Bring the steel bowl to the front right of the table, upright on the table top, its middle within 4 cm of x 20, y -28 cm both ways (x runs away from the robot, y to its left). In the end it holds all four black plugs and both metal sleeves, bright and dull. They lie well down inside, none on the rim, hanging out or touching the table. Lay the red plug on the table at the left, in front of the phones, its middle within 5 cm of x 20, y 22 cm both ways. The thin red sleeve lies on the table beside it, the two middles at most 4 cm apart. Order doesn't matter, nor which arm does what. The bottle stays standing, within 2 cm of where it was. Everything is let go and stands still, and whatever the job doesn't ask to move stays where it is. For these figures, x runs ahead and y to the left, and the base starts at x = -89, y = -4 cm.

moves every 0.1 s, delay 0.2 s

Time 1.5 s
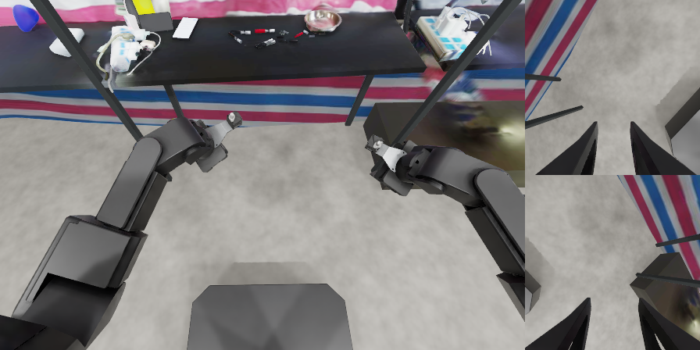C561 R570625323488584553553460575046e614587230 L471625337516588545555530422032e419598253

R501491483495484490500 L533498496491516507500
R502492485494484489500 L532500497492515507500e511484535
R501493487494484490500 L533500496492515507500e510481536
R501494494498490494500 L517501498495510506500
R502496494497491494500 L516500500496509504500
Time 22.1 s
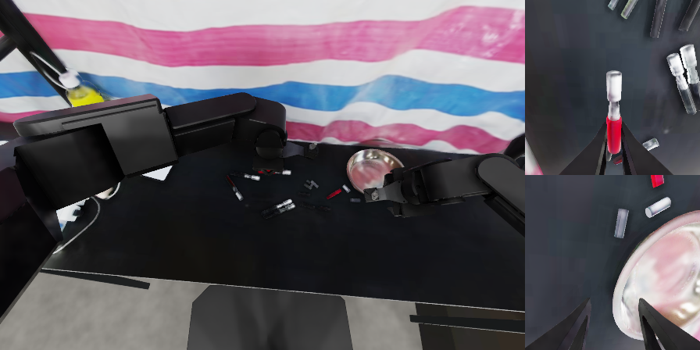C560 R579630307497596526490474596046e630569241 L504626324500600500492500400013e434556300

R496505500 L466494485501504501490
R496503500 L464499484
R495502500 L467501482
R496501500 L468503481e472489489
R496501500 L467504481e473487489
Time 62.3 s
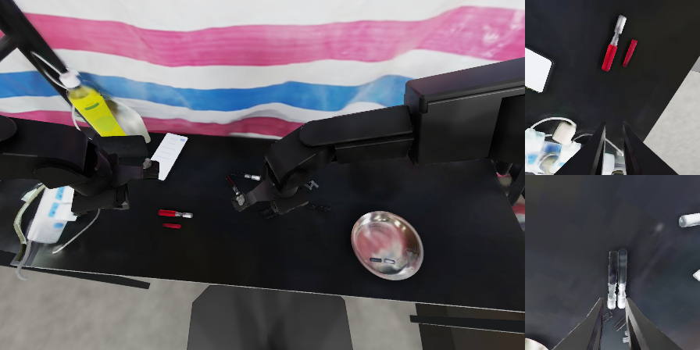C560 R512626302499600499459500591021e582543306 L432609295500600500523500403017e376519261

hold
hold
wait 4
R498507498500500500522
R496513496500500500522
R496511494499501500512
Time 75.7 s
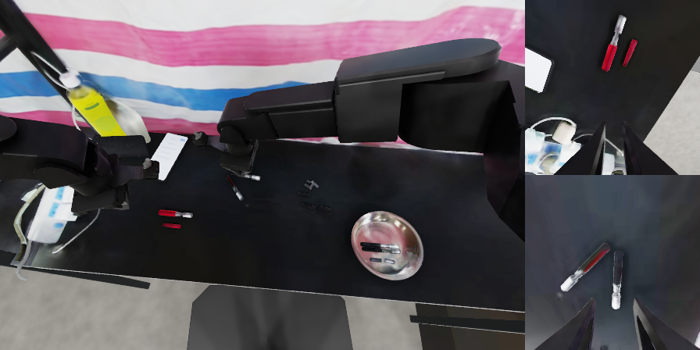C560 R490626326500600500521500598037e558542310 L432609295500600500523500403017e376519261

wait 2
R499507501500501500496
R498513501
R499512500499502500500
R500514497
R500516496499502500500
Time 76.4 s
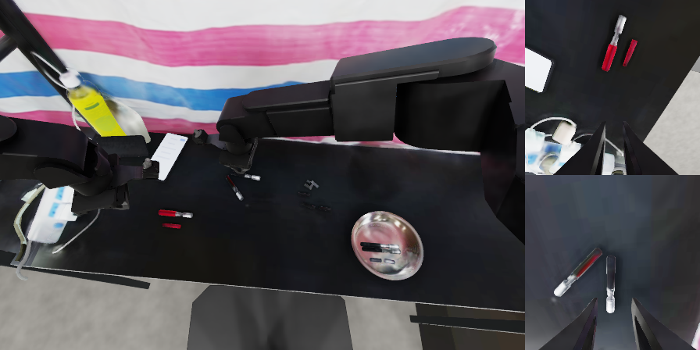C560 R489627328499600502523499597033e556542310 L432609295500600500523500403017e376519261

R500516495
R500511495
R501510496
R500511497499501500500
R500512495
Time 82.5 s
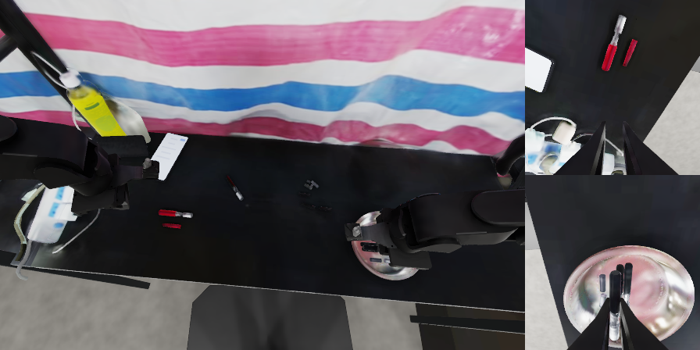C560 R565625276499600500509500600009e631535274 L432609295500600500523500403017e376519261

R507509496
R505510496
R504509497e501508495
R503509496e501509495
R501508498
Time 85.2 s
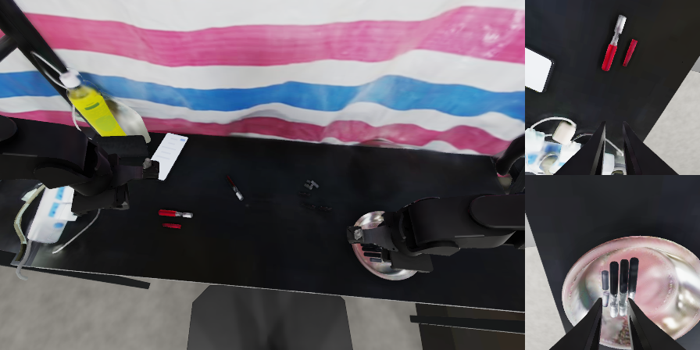C560 R566626275502600498511501599024e631537273 L432609295500600500523500403017e376519261

R464487517502507502500
R462490517501508503500
R475493510500504502500
R478496511500505501500
R476499515500510500500
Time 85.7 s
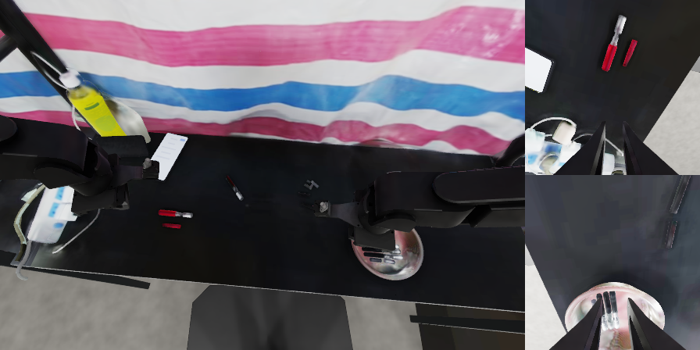C560 R549620283500600500519500598024e622542283 L432609295500600500524500403017e376519261

R465499519501510501500
R477499510500506501500
R479500510500506501500
R476500513499510499500e474502519
R464500517499510501500e463502525
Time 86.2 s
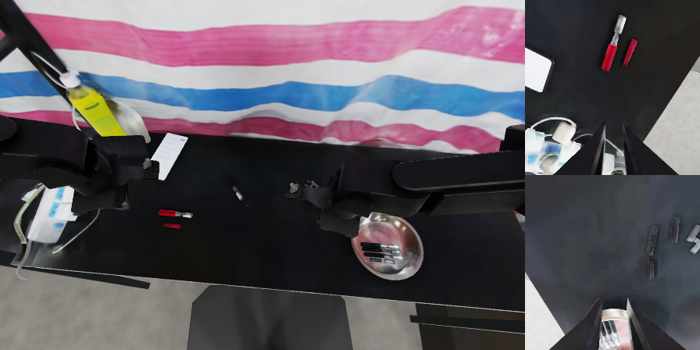C560 R537620289499600501532499595024e611547290 L432609295500600500524500403017e376519261

R477497514501503500500
R483498516501506499500
R479499518501510499500
R466499520501510501500e464498519
R477498512500506501500e474491517
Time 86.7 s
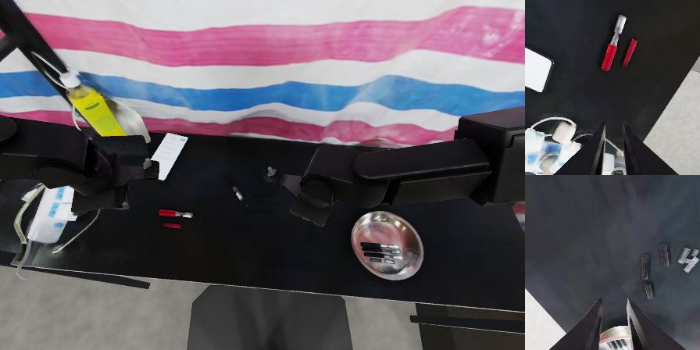C560 R526620295500600500547500588024e599549297 L432609296500600500523500403017e376519261

R482497517502505499500
R478500519501509498500
R467501520500510499500
R476498513500506501500
R481501514500508500500e477493509
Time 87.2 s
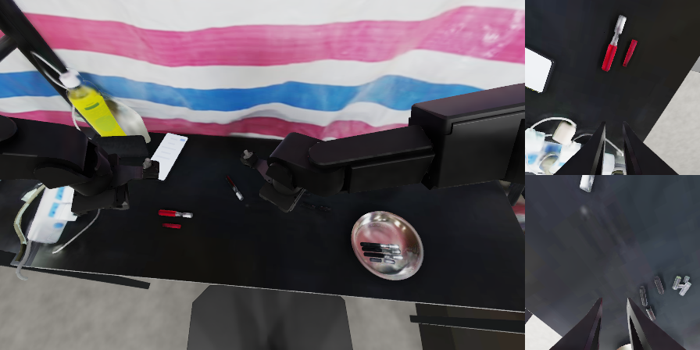C560 R512621302500600501559499581024e585550303 L432609295500600500523500403017e376519261

R478505515500511500500e471493509
R467503522503509499500
R480500515501506499500
R485502515500507500500
R485504515500509500500
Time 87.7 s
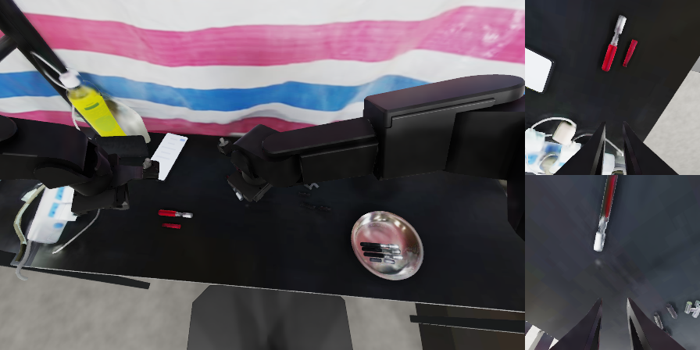C560 R498622307499600501569500572024e569550307 L432609295500600500524500403017e376519261

R480504514500509500500e475498503
R481505506499506500500e477498502
R489503510501504499500
R494503509500506499500
R495502508500507500500
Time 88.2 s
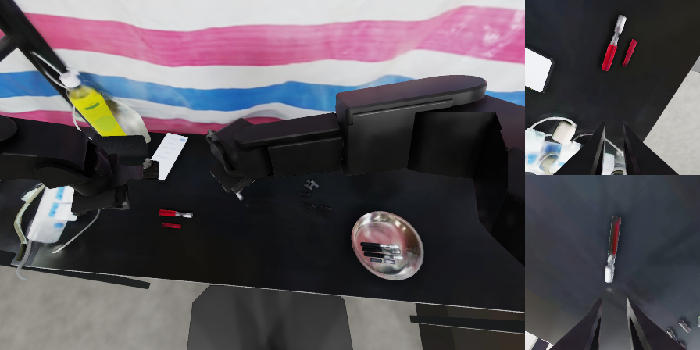C560 R489624312499600500577501564024e560551307 L432609295500600500523500403017e376519261

R493503504500505500500
R493503502499505500500
R493502502499505500500
R494502503499505501500
R495502503499504501500
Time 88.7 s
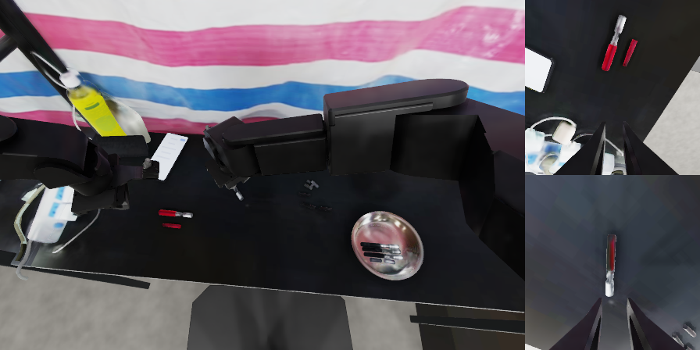C560 R486625315501600501582499557024e555552307 L432609295500600500523500403017e376519261

R497502501499503500500e495497501
Re497496502
R500498502
R502498503
R502498503
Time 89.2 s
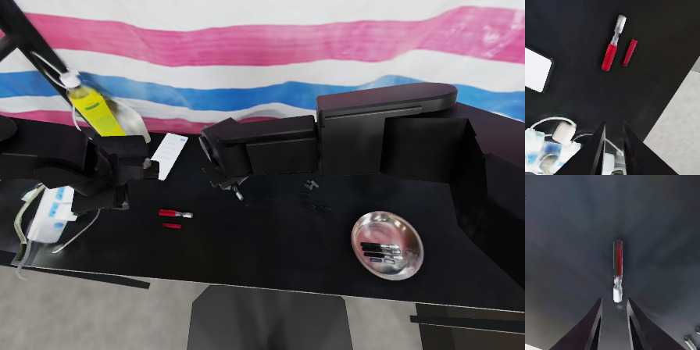C560 R484626315499600499585501553024e553553306 L432609295500600500523500403017e376519261

R502498503
R502498503
R502498503
R501499501
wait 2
R499506505500500500509
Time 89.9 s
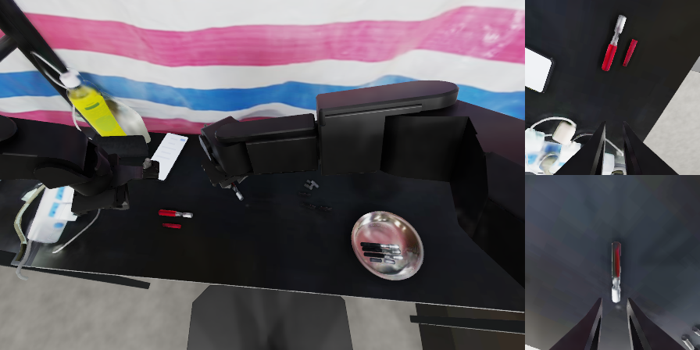C560 R484626316500600500585500552024e553552306 L432609295500600500523500403017e376519261

R496511510500500500509
R497510507500501500505
R495510502
R495513497
R495514497
R496511495
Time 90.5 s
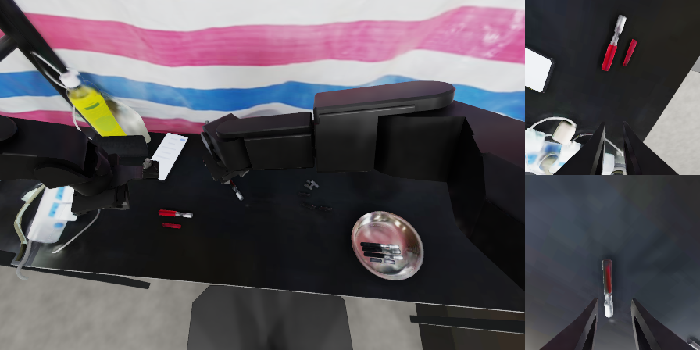C560 R484629321500600502585499552032e552552306 L432609295500600500523500403017e376519261

R496509495
R496510494
R496511493
R497509493
R497508494
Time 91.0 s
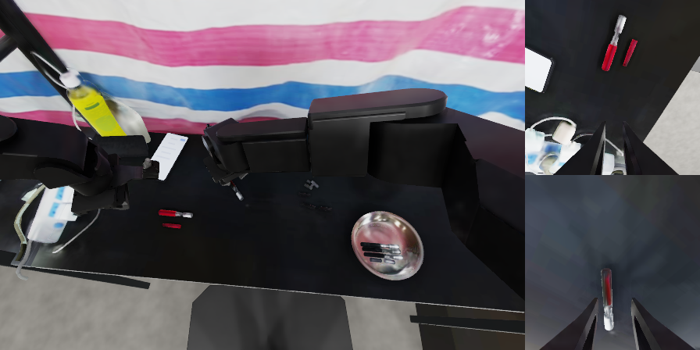C560 R483632321500600502586499552032e550554305 L432609295500600500523500403017e376519261

R497508494
R497508493
R496506493
R496504494
R496503494
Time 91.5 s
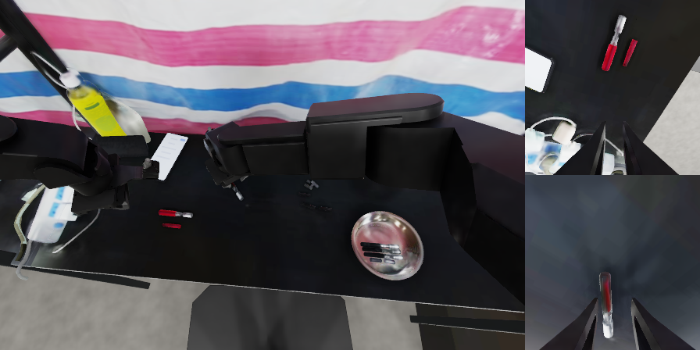C560 R484635321500600501586499552032e550556305 L432609295500600500523500403017e376519261

R496503494
R496503494
R497502495
R498501497
hold
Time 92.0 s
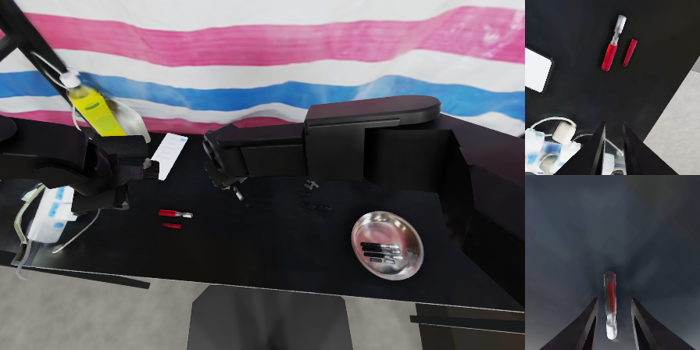C560 R483635320500600501585500552032e550556304 L432609295500600500523500403017e376519261

hold
R500501500500500500468
R500502500500500500468
R500502500500501500483
R500501500500501500492
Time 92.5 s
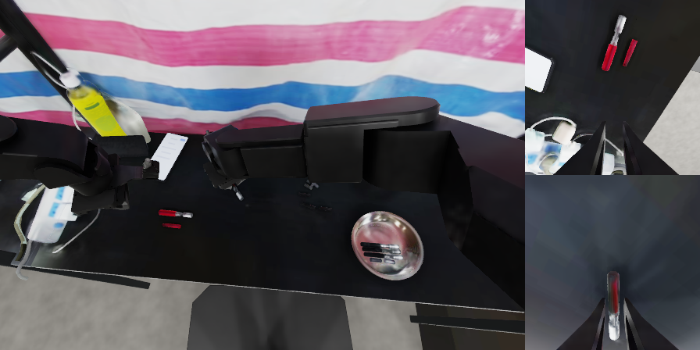C560 R483636319499600500585500552014e549556304 L432609295500600500523500403017e376519261

R501489499500500500492
R501477499500500500492
R511462495500497501492
R523452496502494501492
R537465494502492501492
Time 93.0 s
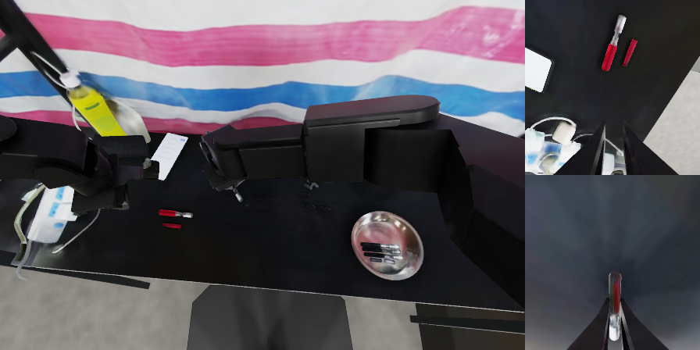C560 R482632317500600499585500552009e551555305 L432609295500600500524500403017e376519261

R539479491501490501492
R540487485500489500492
R526491490500493500492
R526491494501493500492
R532493492501491500492
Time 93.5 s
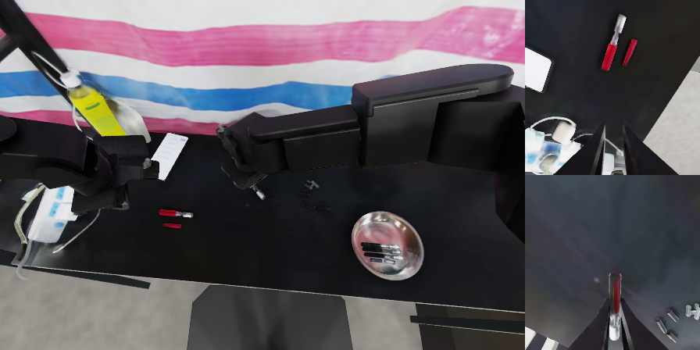C560 R497621312499600500578501563009e567547308 L432609295500600500523500403017e376519261

R544495489501490499492
R532495496501495499492
R527494493501494500492
R530494490501490501492
R543495488501490499492
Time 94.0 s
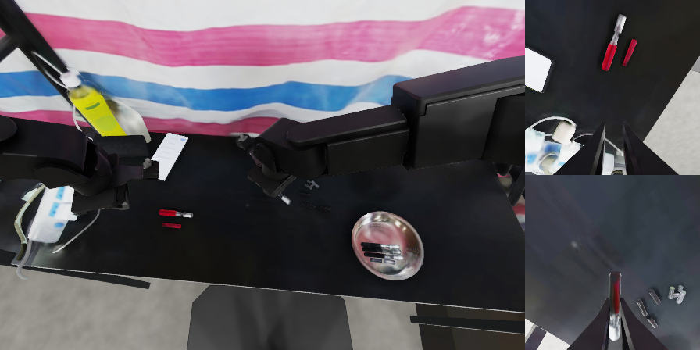C560 R509620308499600500568501573009e580544307 L432609296500600500523500403017e376519261

R532495495501496499492
R527494492500494500492
R531493489501491501492
R544494488501491499492
R531495493500495499492
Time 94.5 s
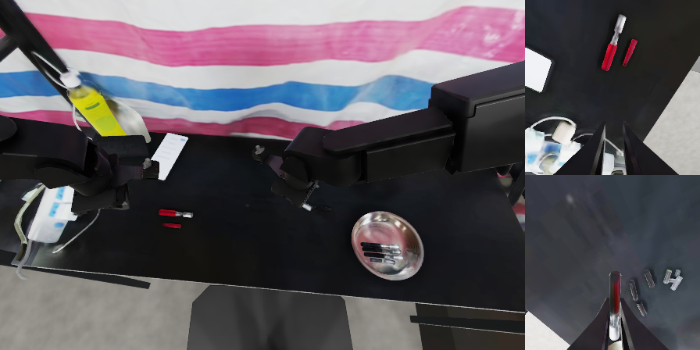C560 R521620302499600500556501583009e591540304 L432609295500600500524500403017e376519261

R526494492501495500492
R530494490501491501492
R543495486500491499492
R531495494501496499492e530494482
R526494491501496500492e529496480
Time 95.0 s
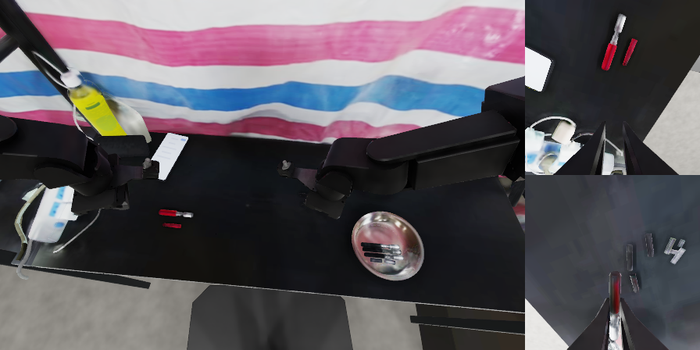C560 R536620297499600500542501591009e604535299 L432609295500600500524500403017e376519261

R528495487500493502492
R539497482499492500492
R529497490500496499492
R525497492501495500492e525497476
R528500490501491501492e529498471
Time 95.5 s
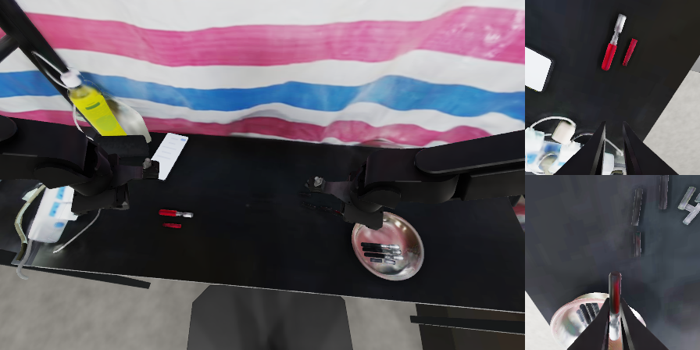C560 R551621292500600500530500595009e617532290 L432609295500600500523500403017e376519261

R540504485499495500492
R528502491
R521509494500497499492
R516514496501494500492e510507485
R524517495500497498492e512509482
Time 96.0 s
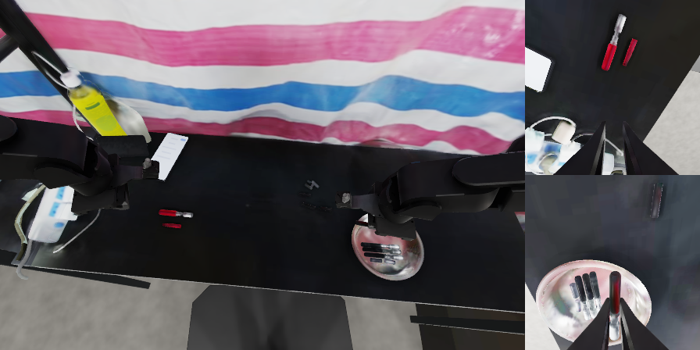C560 R561622287498600500516500599009e627530281 L432609296500600500523500403017e376519261

R521515496500499499492
R516508502
R511507503
R509508500
R508508500e504507493
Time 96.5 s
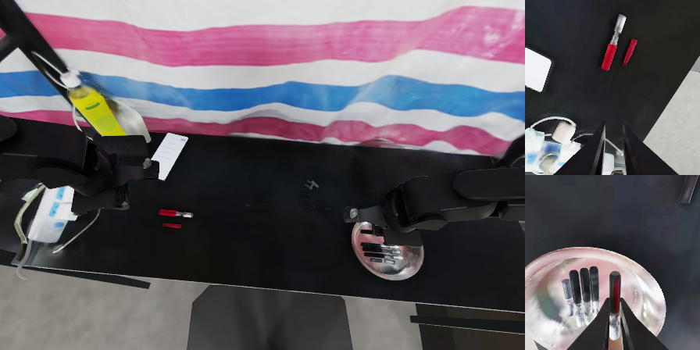C560 R566629286498600501508499600009e629534278 L432609295500600500524500403017e376519261

R506507500e503507493
R505506502
R505505505
R504505504
R503502503
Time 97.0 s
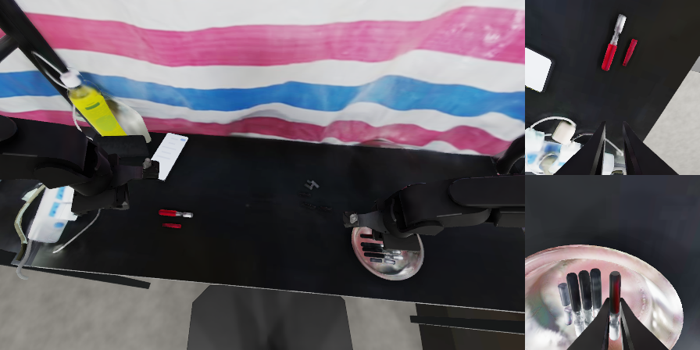C560 R568634284499600500508500600009e629537276 L432609295500600500524500403017e376519261

R501499503
R501498503
R501498503
R501498503
R501498503
R501499502
hold
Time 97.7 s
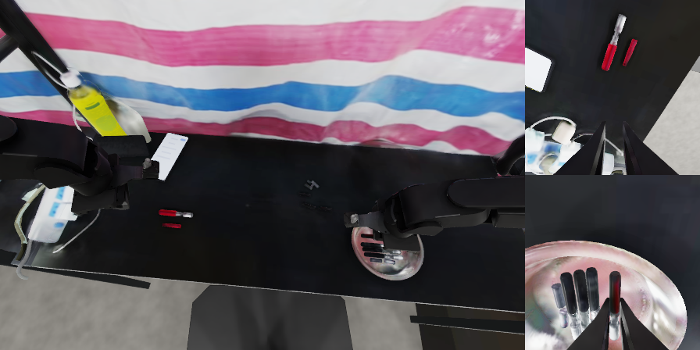C560 R569635285500600500509500600009e629537276 L432609295500600500524500403017e376519261

hold
hold
R500499500500500500516
R500499500500499500516
R500499501500499500513
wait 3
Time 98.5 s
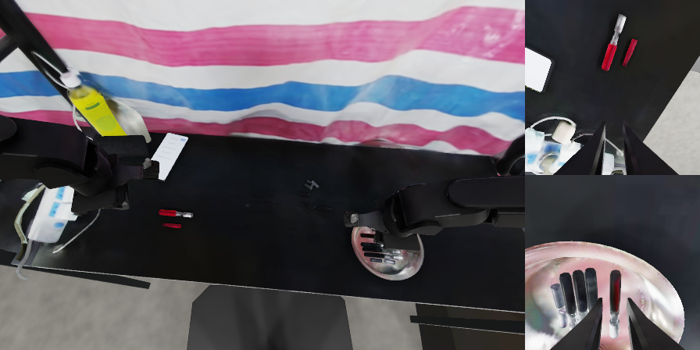C560 R568635285499600500509500600023e629537276 L432609295500600500524500403017e376519261

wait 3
R500491499
R500482499
R499467500
R498458500
R497456500
R496458498
